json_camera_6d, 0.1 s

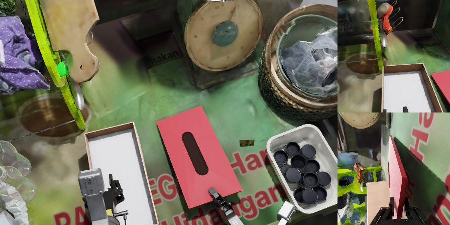R 114 209 1057, -51 -66 55, 14 57 81, 17. L -155 163 974, -17 -49 85, 98 -19 8, 32. Camera 1101, 0 -39 -92
{"right": {"position": [0.114, 0.209, 1.057], "rotation": [0.851, -0.485, 0.200, 0.135, 0.570, 0.810], "gripper": 0.017}, "left": {"position": [-0.155, 0.163, 0.974], "rotation": [-0.123, -0.850, -0.513, 0.978, -0.193, 0.084], "gripper": 0.032}}

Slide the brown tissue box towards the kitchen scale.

{"right": {"position": [0.114, 0.209, 1.057], "rotation": [0.851, -0.485, 0.200, 0.136, 0.572, 0.809], "gripper": 0.000}, "left": {"position": [-0.165, 0.166, 0.966], "rotation": [-0.130, -0.836, -0.532, 0.977, -0.199, 0.075], "gripper": 0.034}}
